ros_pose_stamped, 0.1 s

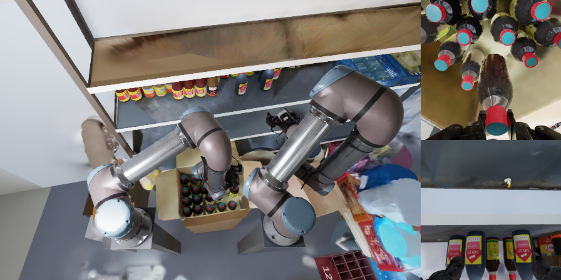R 526 -348 92, 90 22 -38, -23 97 0, 87. L 287 -165 -325, -28 -41 -87, 82 -58 1, 28. Camera -144 -10 980, 50 -1 -87, -1 -100 0
right_pose: {position: {x: 0.5258, y: -0.3476, z: 0.0919}, orientation: {x: -0.098, y: 0.824, z: 0.066, w: 0.554}}
right_gripper: {position: 0.0869}
left_pose: {position: {x: 0.2869, y: -0.1653, z: -0.3253}, orientation: {x: 0.859, y: 0.442, z: -0.228, w: 0.121}}
left_gripper: {position: 0.0283}

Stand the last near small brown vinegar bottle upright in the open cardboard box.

right_pose: {position: {x: 0.5256, y: -0.3474, z: 0.0916}, orientation: {x: -0.098, y: 0.824, z: 0.066, w: 0.554}}
right_gripper: {position: 0.0874}
left_pose: {position: {x: 0.2869, y: -0.1645, z: -0.3704}, orientation: {x: 0.859, y: 0.442, z: -0.228, w: 0.120}}
left_gripper: {position: 0.0003}
